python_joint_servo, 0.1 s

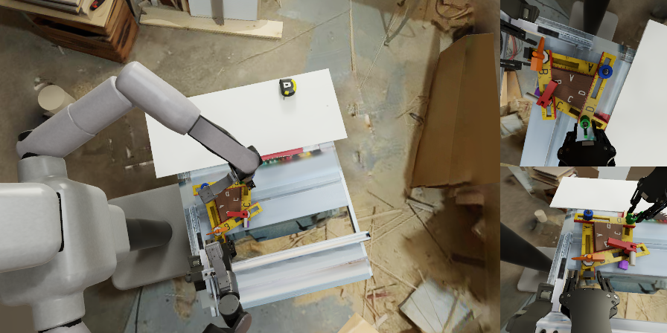R joints 67 65 -94 -101 40 6 48, 348 -110 21, -4 70 -71, 100 5 0, 46. L joints -105 15 128 -71 -16 -25 -62, 482 77 55, 0 -1 -100, -31 95 -1, 36. Camera 460 -84 1135, 4 18 -98, 97 -23 0
right.servo_j([1.171, 1.132, -1.647, -1.758, 0.704, 0.101, 0.841])
right.gripper.move(0.046)
left.servo_j([-1.833, 0.255, 2.242, -1.231, -0.272, -0.439, -1.085])
left.gripper.move(0.036)

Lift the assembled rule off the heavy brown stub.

right.servo_j([1.189, 1.120, -1.648, -1.779, 0.684, 0.168, 0.828])
right.gripper.move(0.047)
left.servo_j([-1.819, 0.254, 2.248, -1.229, -0.261, -0.434, -1.071])
left.gripper.move(0.037)
